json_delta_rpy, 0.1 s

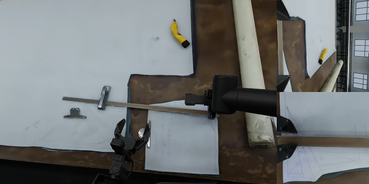R 458 -121 39, 0 0 -100, 100 -6 0, 24. L 377 216 167, 96 -16 -25, -15 -99 4, 108. Camera 151 3 990, 39 24 -89, 10 -97 -22

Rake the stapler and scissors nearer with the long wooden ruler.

{"right": {"position": {"x": 0.5, "y": 0.0, "z": 0.1}, "rotation": {"roll": 0.0, "pitch": 0.0, "yaw": -0.2}, "grip": 0.00}}
